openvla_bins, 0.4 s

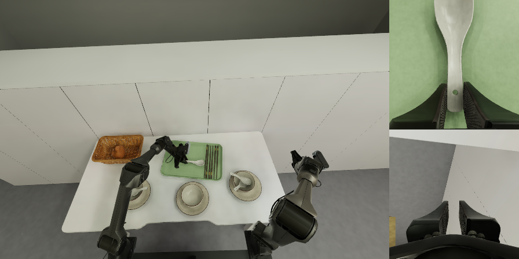R 503 190 838, 33 25 91, -28 -90 35, 14. L -56 199 1092, 52 59 62, -13 77 -63, 15. Camera 987, -3 -65 -76

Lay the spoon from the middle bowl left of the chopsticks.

128 128 128 128 128 128 34 128 128 128 128 128 128 0
